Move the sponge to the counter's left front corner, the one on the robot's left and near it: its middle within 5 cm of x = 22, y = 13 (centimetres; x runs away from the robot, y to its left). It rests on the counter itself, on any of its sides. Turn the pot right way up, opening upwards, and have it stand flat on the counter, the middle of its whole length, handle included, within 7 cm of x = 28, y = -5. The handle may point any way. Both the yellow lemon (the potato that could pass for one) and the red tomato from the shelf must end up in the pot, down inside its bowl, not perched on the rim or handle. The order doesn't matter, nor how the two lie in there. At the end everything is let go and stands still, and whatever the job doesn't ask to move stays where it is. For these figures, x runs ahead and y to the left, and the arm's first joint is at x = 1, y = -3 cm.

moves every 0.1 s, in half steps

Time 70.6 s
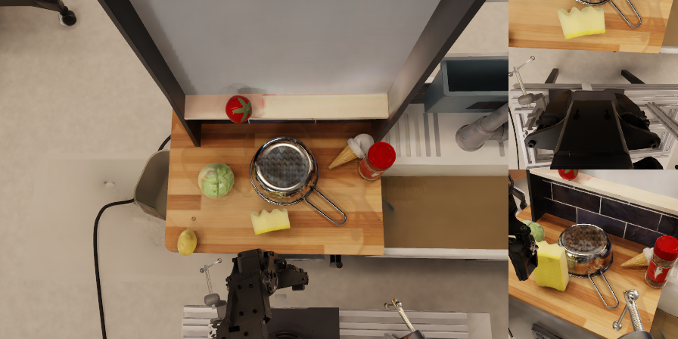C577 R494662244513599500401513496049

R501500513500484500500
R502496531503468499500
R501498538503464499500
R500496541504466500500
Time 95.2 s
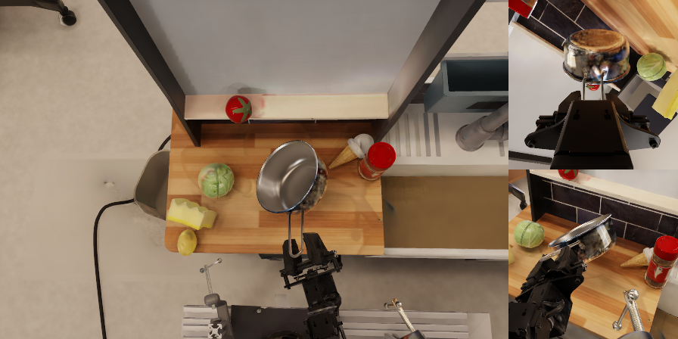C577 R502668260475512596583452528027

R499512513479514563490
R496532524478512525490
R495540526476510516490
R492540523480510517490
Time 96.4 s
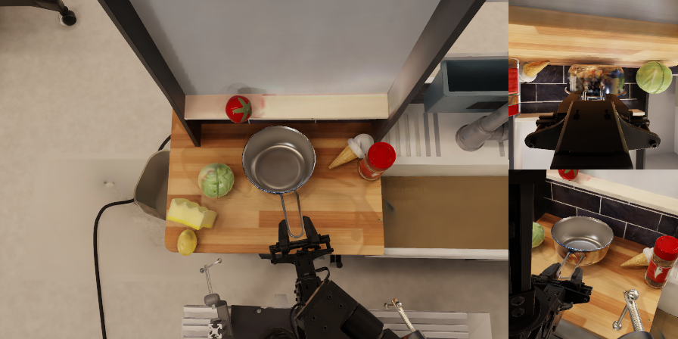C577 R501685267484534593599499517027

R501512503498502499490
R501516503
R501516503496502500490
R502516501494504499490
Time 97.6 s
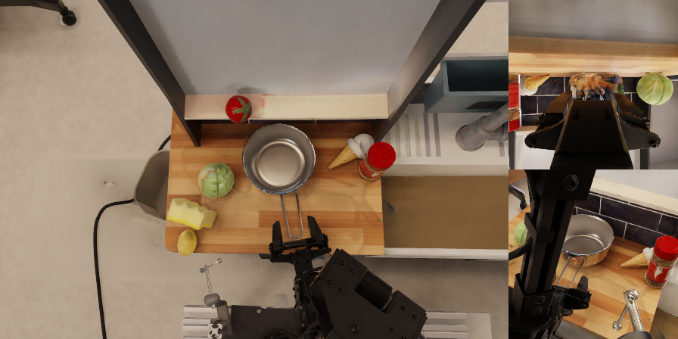C577 R501690267486538591599501515047

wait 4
R502488496500494485500
R502478490500490470500
R497474486501486463500
R496476485501486463500
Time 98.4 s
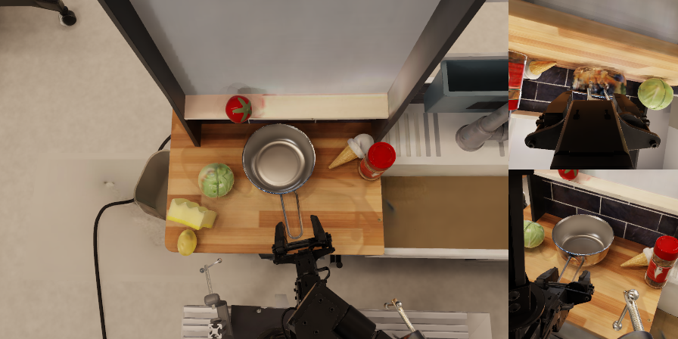C577 R502686267489540591596480520047

R490476489502484464500
R485474489504484465500
R479476493503480467500
R476478496505476467500
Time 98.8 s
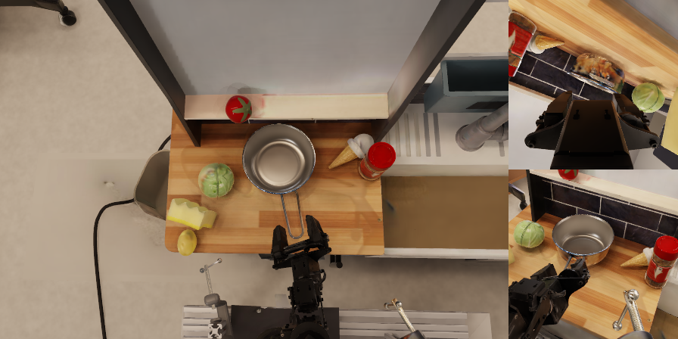C577 R501681266490539592586457528047

R472480499505474467500
R471486503504474469500
R469486506504472469500
R471490507503472468500
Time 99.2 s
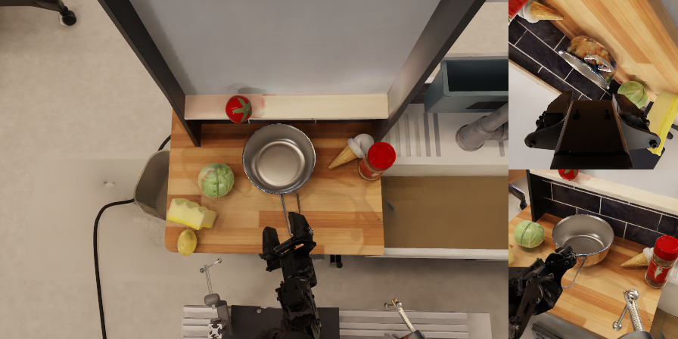C577 R496678267483539591569440539047

R469488506505470467500
R469488506504470469500
R466490503504470469500
R464490502504472469500
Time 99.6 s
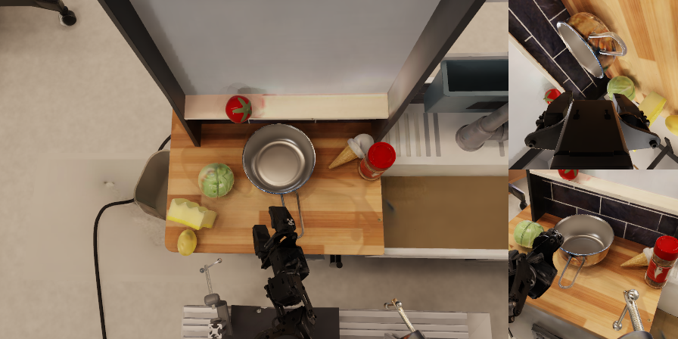C577 R490675268474540588547426548047

R462494497502472470500
R462494497504470471500
R461496494504470469500
R461496490504470469500
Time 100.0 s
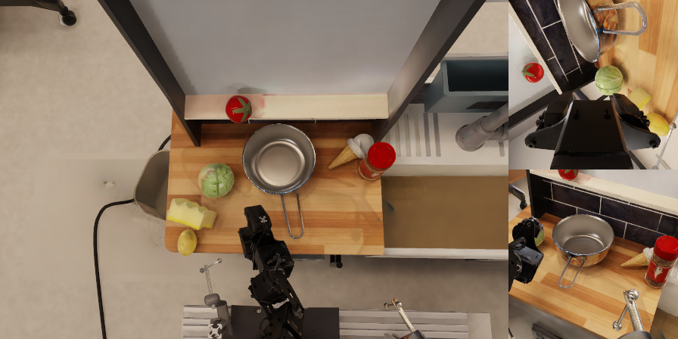C577 R482674267465544583521418553047

R462498488506470472500
R464498489506470470500
R465500489504470469500
R466500488504470469500
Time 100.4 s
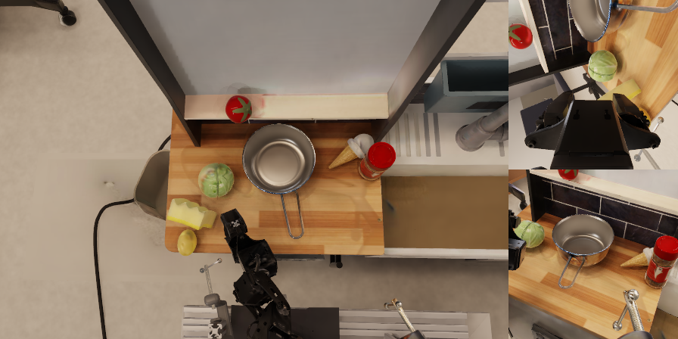C577 R475674265458549577494414551047

R466502488504472469500
R467504486506470470500
R469504487506472472500
R471506486504474469500
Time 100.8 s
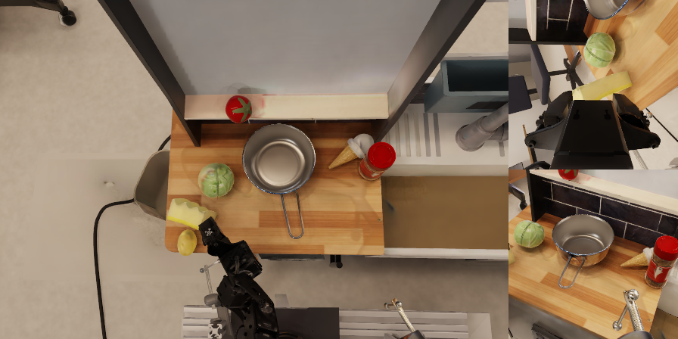C577 R468675262454556569464418544047

R471504486504474471500
R473504486504474471500
R477506488504474469500
R477506488504474469500
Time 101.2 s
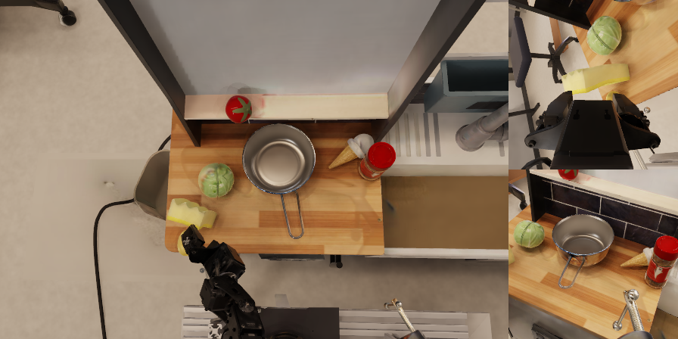C577 R463676260454563562443425534047

R479508489505474467500
R478510486506472466500
R479512489503474467500
R482514490502476466500
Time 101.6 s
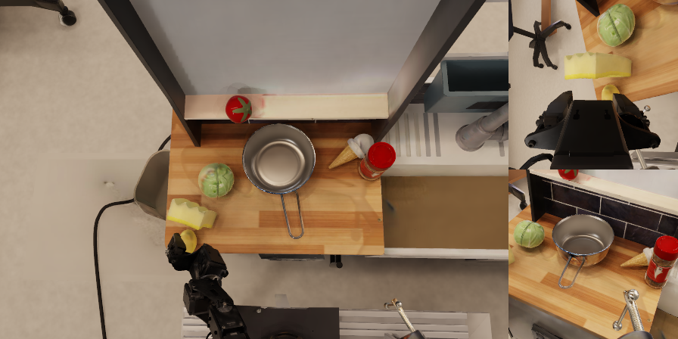C577 R459677258458571557423439520047

R484516491501476463500
R485518494498478464500
R487518494497482466500
R491520496495486465500
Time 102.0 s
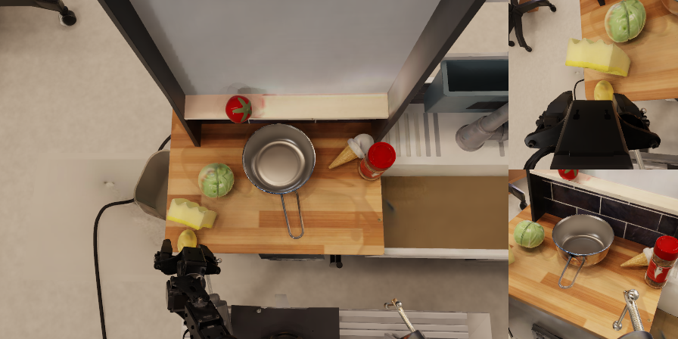C577 R456680257469580551408461507047

R493520497494484463500
R493520497492486464500
R496520498490488463500
R497520501489488465500
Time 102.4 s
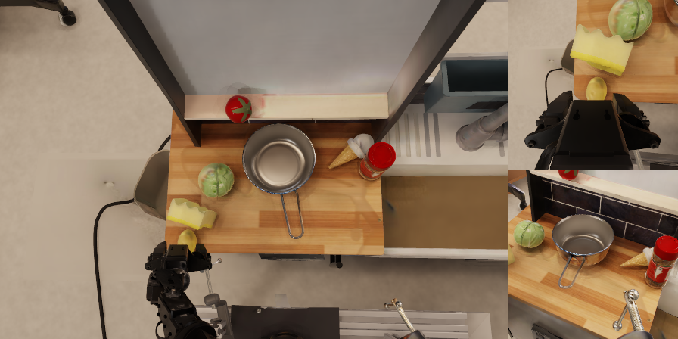C577 R454683257486589544401486498047

R500514500492494477500
R502512501491496481500
R504514502486494472500
R504514502488496477500
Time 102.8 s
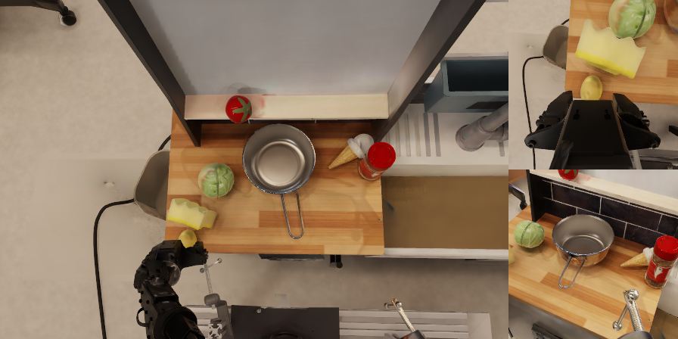C577 R454686257499593537400501495047

R502514501491498485500
R504514502491500485500
R504510502494498489500
R504506500
